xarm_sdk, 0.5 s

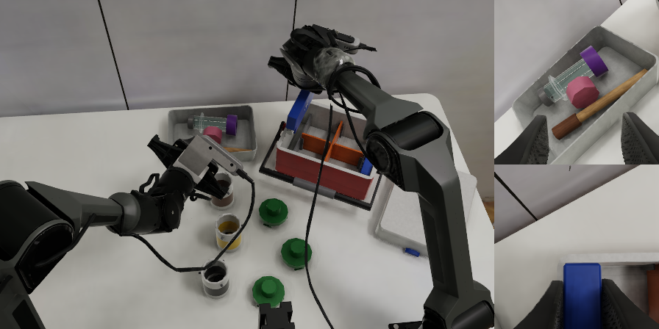R 528 -178 169, 47 -22 -86, -50 -87 -6, 20. L 376 60 165, 85 -33 -42, -51 -74 -44, 40. Camera -211 34 919, 58 -6 -81, -10 -99 0
right.set_servo_cartesian([528.2, -177.7, 168.6, -176.3, -31.0, -31.9])
right.set_gripper_position(169)
left.set_servo_cartesian([376.5, 60.2, 165.2, -134.0, -52.6, -73.8])
left.set_gripper_position(342)

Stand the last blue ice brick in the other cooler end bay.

right.set_servo_cartesian([527.7, -180.2, 157.8, -178.0, -29.9, -30.9])
right.set_gripper_position(0)
left.set_servo_cartesian([376.7, 60.3, 165.2, -134.0, -52.6, -73.7])
left.set_gripper_position(351)
